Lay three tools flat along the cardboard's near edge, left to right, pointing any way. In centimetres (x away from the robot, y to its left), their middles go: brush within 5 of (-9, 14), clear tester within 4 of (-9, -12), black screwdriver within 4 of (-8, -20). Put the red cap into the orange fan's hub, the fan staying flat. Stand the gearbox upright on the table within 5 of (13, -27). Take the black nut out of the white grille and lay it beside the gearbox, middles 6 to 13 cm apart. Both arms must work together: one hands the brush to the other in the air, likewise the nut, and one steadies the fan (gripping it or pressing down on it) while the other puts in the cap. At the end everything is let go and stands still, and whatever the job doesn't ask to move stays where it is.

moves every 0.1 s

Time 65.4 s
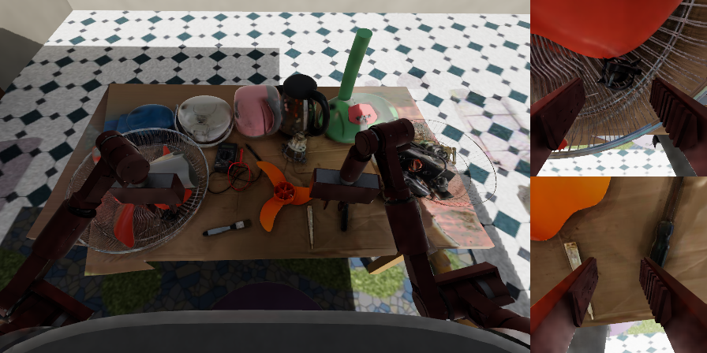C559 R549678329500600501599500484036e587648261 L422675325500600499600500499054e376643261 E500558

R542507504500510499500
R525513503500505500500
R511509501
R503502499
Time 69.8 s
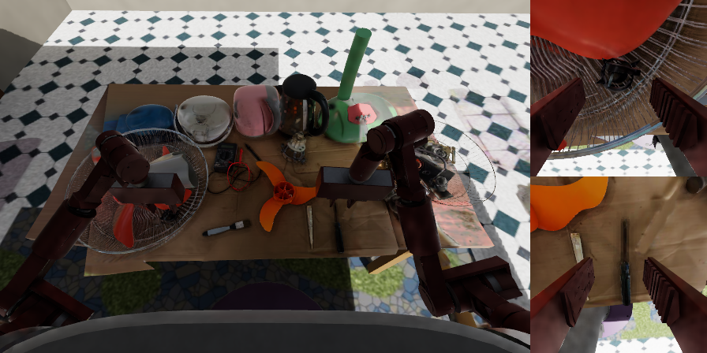C559 R548665329503600509600498490044e590646266 L422675326500600499600500499054e376643261 E500558

R480491561509506498508e488481538
R481496562509507498510
R480498562509507499508
R480498561509506499509
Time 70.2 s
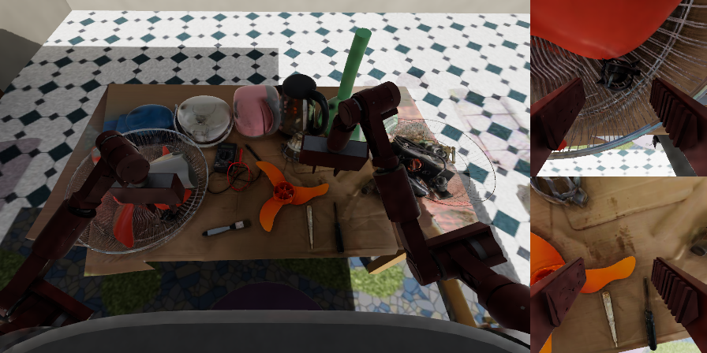C559 R540664355507598521598498480058e583638279 L422675325500600499600500499054e376643261 E500558

R481498561509507498507
R480498561509507498510
R480498561509506498508
R480498561509506498509
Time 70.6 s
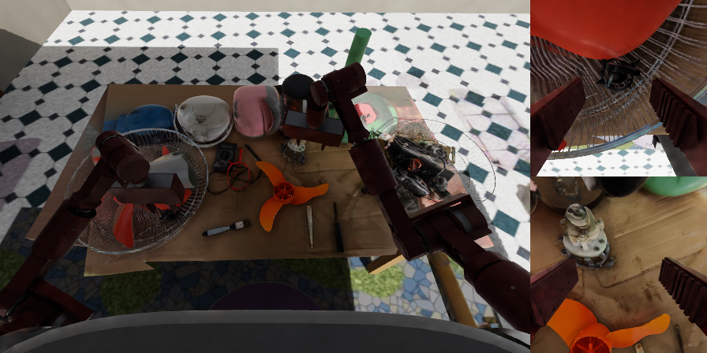C559 R533664378511594531596498471070e575630289 L422675325500600499600500499054e376643261 E500558

R480498560509506499507
R485503543506505499505
R490509527504503499500
R495507512
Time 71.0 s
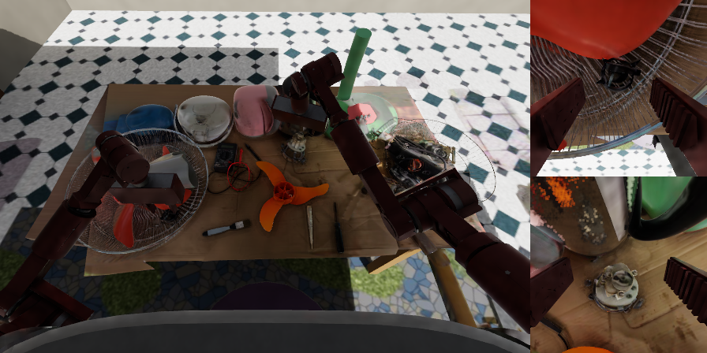C559 R527666398516590540593500464079e568621296 L421675325500600499600500499054e376643261 E500558

R499502503
hold
hold
R497515496 L500515501500493500500
R495529493 L500530503500486501500
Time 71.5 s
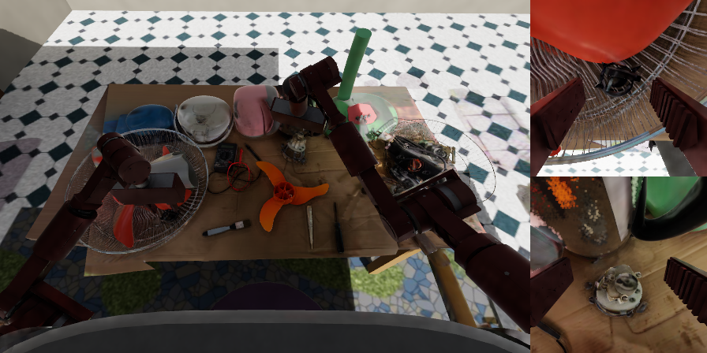C559 R526669398516590541593500464079e567621296 L422679327500600500600500506054e376643260 E500558

R497531494 L500532500500491501500
R499527498 L500528499
R500515500499500500460 L500516499499500500474
R500504500499500500460 L500505500499500500474
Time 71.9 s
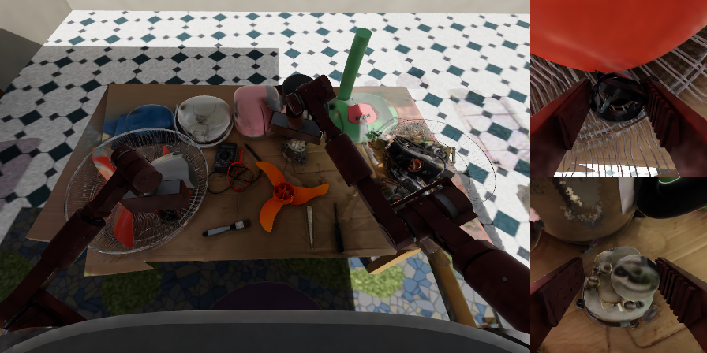C559 R526679396516590540593500464052e567624293 L422687327500600500599500511040e377645256 E500558

R500499500500500500469 L500500500500500500488
R500500500500500500483 L500500500500500500489
R500500500500500500484 L500500500500500500489
R500500500500500500484
R500500500500500500484
hold
R502487499 L500486500
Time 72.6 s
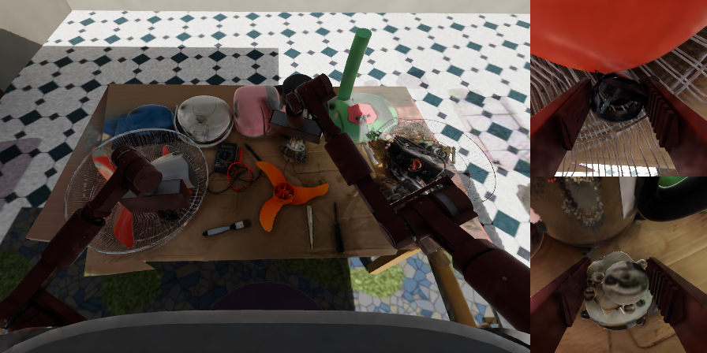C559 R526678396516591539593499463044e568624293 L422687326499600499599501511040e377645257 E500558

R504475499 L500472500
R523475493 L504454501501500498490
R540478487 L506443501501500497490
R553490483 L525449502501501487490
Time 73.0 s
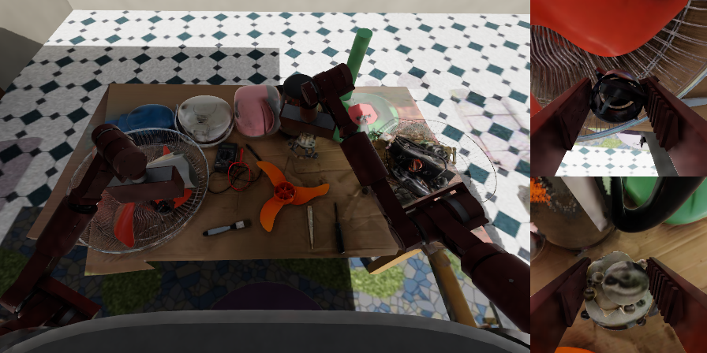C559 R536668392515590540593500464044e575628291 L424668326504600500599496511040e380643262 E500558

R556498481 L543458503501502478490e510498512
R557501480e536523477 L554473503502502472490e509504497
R557501481e535520476 L558484503502502468490
R556503481 L560489500501502467490
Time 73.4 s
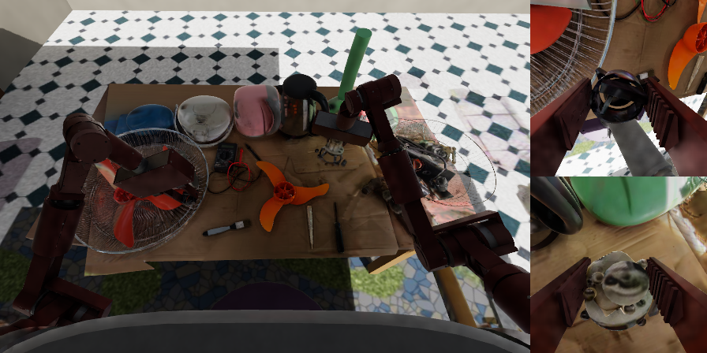C559 R559668384515591540593500464044e590636283 L447657327545589502589455507040e387646260 E500558

R556502481 L559489501501501468490
R539516487 L559489501501502468490
R522529493 L559489500501502467490
R509525496 L560489500501501468490
